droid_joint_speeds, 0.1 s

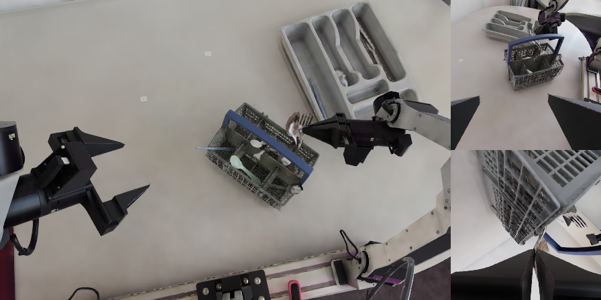R joints -22 113 58 -54 -81 114, 323 -236 137, 30 94 -17, -66 33 68, 4. L joints -12 76 78 -62 36 44, 273 125 293, 28 -65 -70, -92 -40 1, 87. Camera 151 -11 761, 25 -5 -97, -19 -98 0

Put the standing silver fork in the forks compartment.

[-0.10, -0.27, 0.12, -0.42, -0.07, -0.33, 1.00, 0.00, 0.00, 0.00, 0.00, 0.00, 0.00, 0.00]
